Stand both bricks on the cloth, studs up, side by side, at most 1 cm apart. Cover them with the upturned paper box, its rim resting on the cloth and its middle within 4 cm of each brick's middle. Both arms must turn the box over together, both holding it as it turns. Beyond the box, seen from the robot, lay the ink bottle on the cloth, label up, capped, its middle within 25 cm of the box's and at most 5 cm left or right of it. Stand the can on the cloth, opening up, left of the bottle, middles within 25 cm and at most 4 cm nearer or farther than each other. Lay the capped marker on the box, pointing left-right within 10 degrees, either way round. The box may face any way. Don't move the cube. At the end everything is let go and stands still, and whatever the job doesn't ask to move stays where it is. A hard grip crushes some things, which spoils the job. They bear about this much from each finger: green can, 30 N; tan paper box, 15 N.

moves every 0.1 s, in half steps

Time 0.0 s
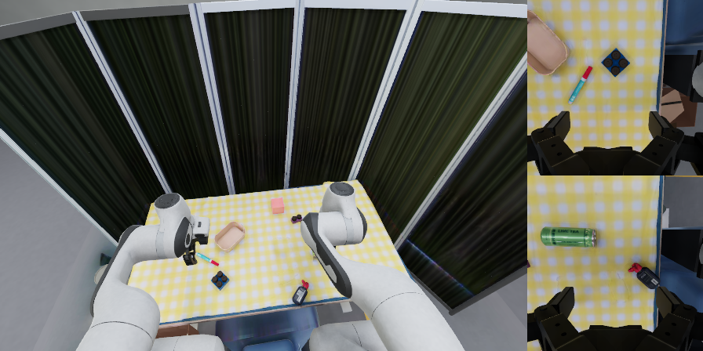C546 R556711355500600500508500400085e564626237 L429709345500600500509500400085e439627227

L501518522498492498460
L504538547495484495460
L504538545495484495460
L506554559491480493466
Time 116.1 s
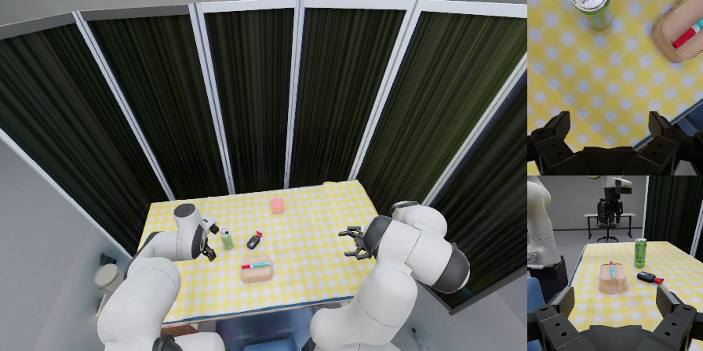C546 R580731363401516496496501600085e588634310 L430735354498600500582502443085e441620247

L488492466499506494500
L494492471499506494500
L497494475501506496500
L503496478501506496500
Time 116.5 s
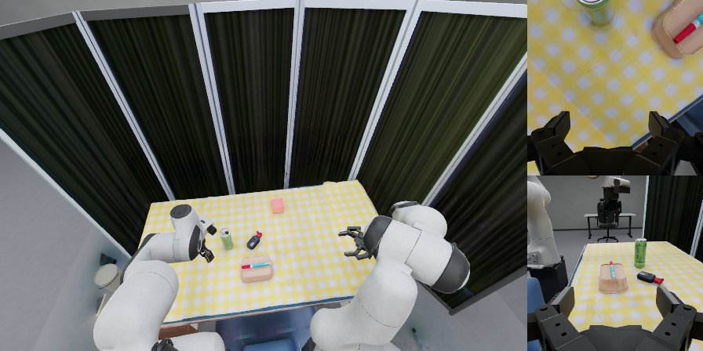C546 R580731363401516496496501600085e588634310 L428734353498600500582501443085e441621245

L503498480499506496500
L505498480499506496500
L505498480499506496500
L504498484501504496500
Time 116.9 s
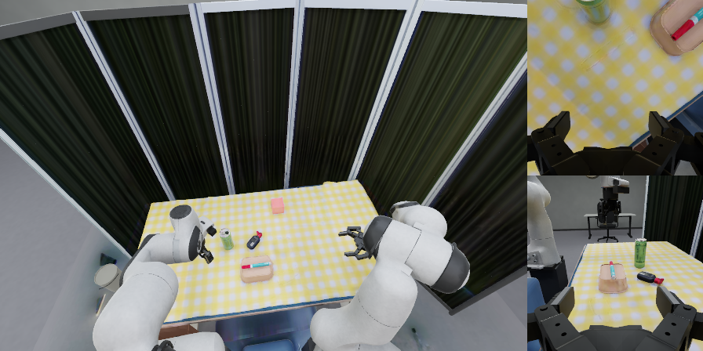C546 R580731363401516496496501600085e588634310 L428734352499600499581501441085e441621244

L504498488
L505498493
L504498497
hold
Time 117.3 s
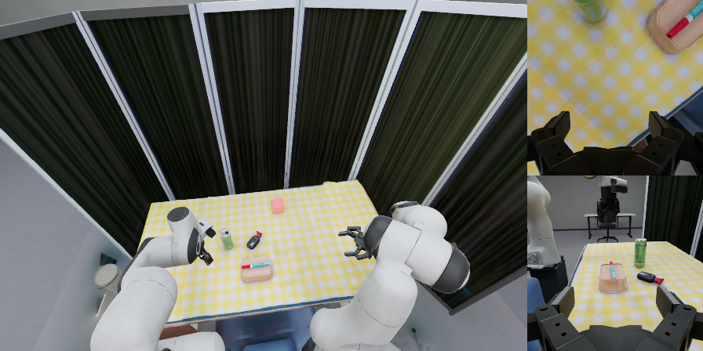C546 R580731363401516496496501600085e588634310 L428733350500600500580500441085e442621242

hold
L501502504
L501502504
L501502504
L499502504
L499502504
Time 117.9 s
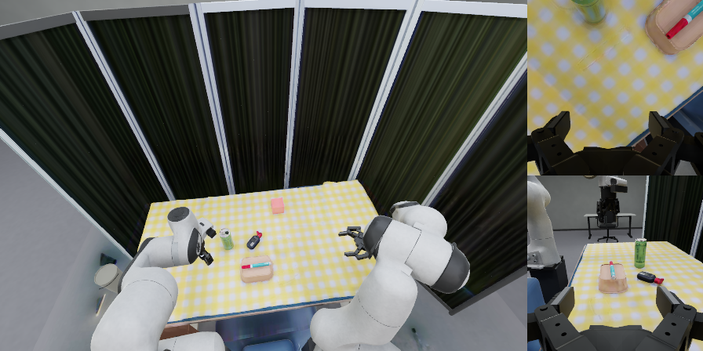C546 R580731363401516496496501600085e588634310 L428733350500600500580500440085e442622242

L499502504
L499502504
L499502504
L499502504
L499502504
L499502504
L499502504
L499502504
L499500504
L499500504
L499498504
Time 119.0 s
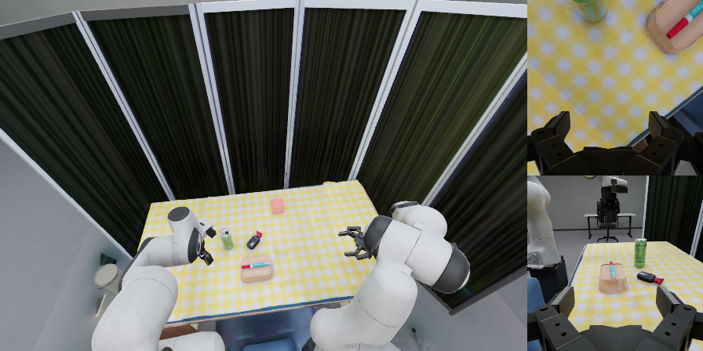C546 R580731363401516496496501600085e588634310 L428734350500600500580500441085e442621242

hold
hold
hold
hold
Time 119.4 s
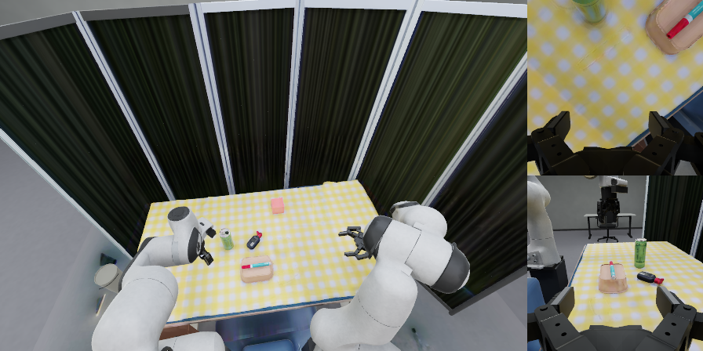C546 R580731363401516496496501600085e588634310 L428734350500600500580500441085e442621243

done
